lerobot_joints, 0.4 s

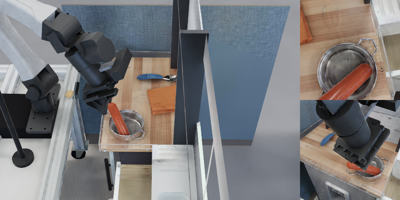R joints -25 57 41 -44 -7 -12, 198 -79 86, 50 -10 -86, -20 -98 0, 42. Camera 329 -830 881, -1 70 -72, 100 1 0
{"j1.pos": -25.1, "j2.pos": 56.8, "j3.pos": 41.2, "j4.pos": -44.3, "j5.pos": -7.2, "j6.pos": -11.5, "grip.pos": 57}

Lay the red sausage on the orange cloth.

{"j1.pos": -22.1, "j2.pos": 58.9, "j3.pos": 41.7, "j4.pos": -41.9, "j5.pos": 0.1, "j6.pos": 1.0, "grip.pos": 56}
